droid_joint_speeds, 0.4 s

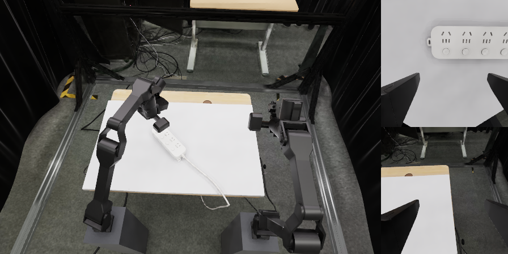R joints -1 70 73 -44 1 1, 351 -321 283, 76 -3 -65, -4 -100 -1, 86. L joints -21 133 131 -89 0 25, 410 153 124, -2 1 -100, -72 -69 1, 85. Camera -143 -33 976, 54 1 -84, 4 -100 1

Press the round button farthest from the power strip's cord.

[0.00, 0.00, 0.00, 0.00, 0.00, 0.00, 0.00, 0.01, -0.15, -0.16, 0.08, 0.01, 0.01, 0.00]
